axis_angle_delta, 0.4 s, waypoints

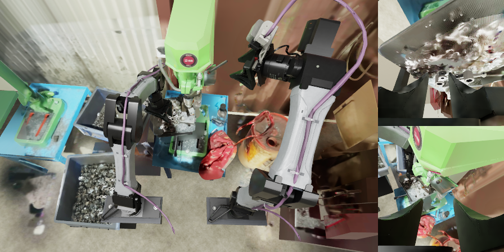R 330 -147 422, 54 79 -30, 84 -46 30, 52. L 395 94 30, -2 -4 -100, 93 -38 -1, 34. Camera -82 -18 831, 48 1 -88, 2 -100 0

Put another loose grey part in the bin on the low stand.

right rotation: 0.18 0.98 -0.12 0.2; gripper: 5.2
left position: 0.2 0.0 -0.3; rotation: 0.16 0.99 0.02 0.5; gripper: 3.5
